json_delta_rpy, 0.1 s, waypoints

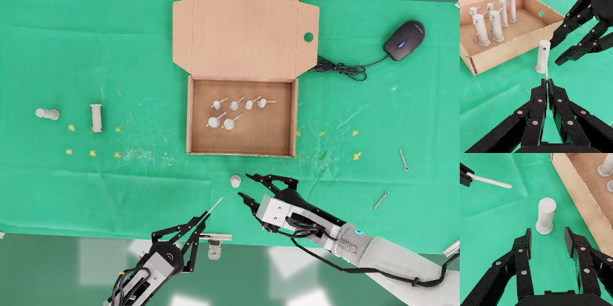R 347 -29 37, 28 66 -69, 93 -37 3, 41. L 283 64 72, 66 -62 -43, -66 -75 8, 3. Camera 455 -1 871, -4 1 -100, 1 -100 -1

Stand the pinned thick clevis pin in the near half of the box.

{"right": {"position": {"x": 7.7, "y": 24.1, "z": -10.0}, "rotation": {"roll": 1.2, "pitch": 1.0, "yaw": -5.4}, "grip": 0.36}, "left": {"position": {"x": -0.1, "y": 6.0, "z": -12.0}, "rotation": {"roll": 4.5, "pitch": -1.8, "yaw": -3.4}, "grip": 0.00}}
